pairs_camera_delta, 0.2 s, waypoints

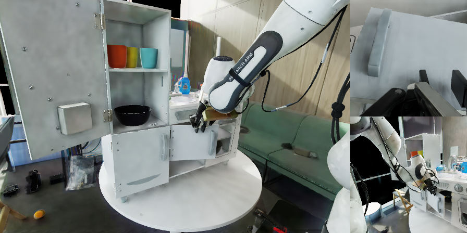R 114 62 815, -13 75 64, -95 9 -30, 30. Camera 629, 3 -96 -29

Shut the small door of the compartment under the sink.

position x=-3 y=-3 z=+43 rotation rx=+1.7 ry=-8.4 rz=-3.2 grip=-1
